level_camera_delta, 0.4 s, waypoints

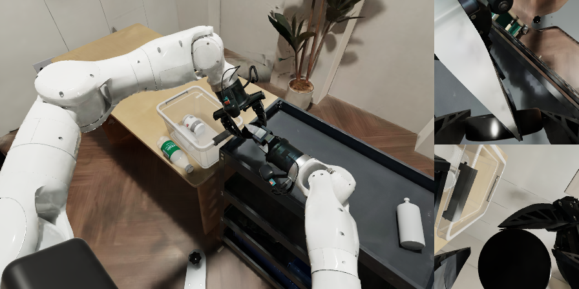R 100 553 506, -62 10 78, -39 -90 -20, 74. L 94 552 513, 47 84 -27, -88 47 -5, 58. Camera 816, -1 77 64, 100 1 0

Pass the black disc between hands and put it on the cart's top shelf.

R500500501500500500470 L500500500500500500485
